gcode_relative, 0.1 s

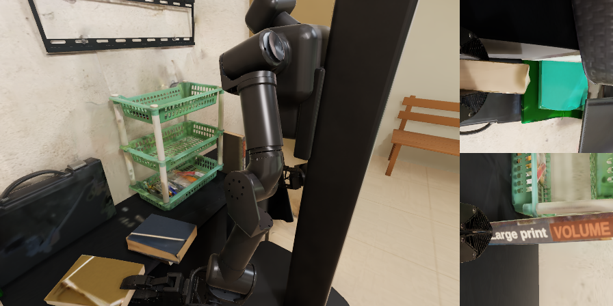R 213 -160 41, 98 2 -22, 2 -100 -1, 0. L 174 574 52, 82 57 5, -6 0 100, 34. Camera -294 745 680, 51 -73 -45, -82 -57 0

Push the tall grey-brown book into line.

T1 G91 G1 X5.5 Y-0.2 Z-0.9
T2 G91 G1 X-2.1 Y-0.4 Z7.9 A0.0 B0.0 C0.0 S0.0
